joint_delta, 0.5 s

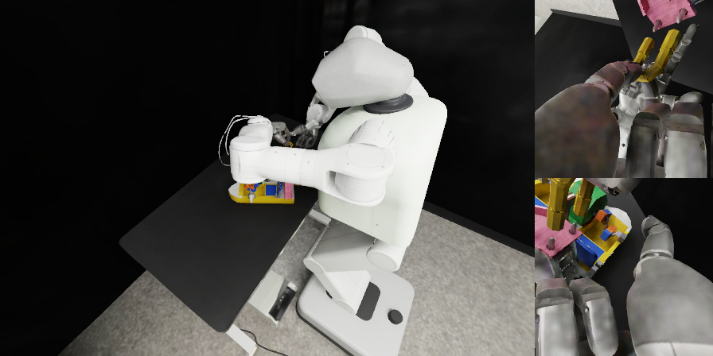R joints 130 -38 -84 107 73 8 -8, 387 -172 165, 41 89 -18, 36 2 93, 92, tips -62 -46 199, -62 -158 197, -24 -79 96, -4 -83 91, 16 -88 80. L joints 97 -16 -20 78 -82 8 23, 362 -133 220, -43 -28 -86, 55 -84 0, 8, tips -39 86 192, -40 101 192, -25 76 100, -5 79 94, 14 83 85. Camera -22 656 935, 36 -57 -74, -84 -54 0

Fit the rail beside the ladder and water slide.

R500500500500500500500503t500500500i500501500r500500500l500500500 L496505494497487491503492t500500500r500500500
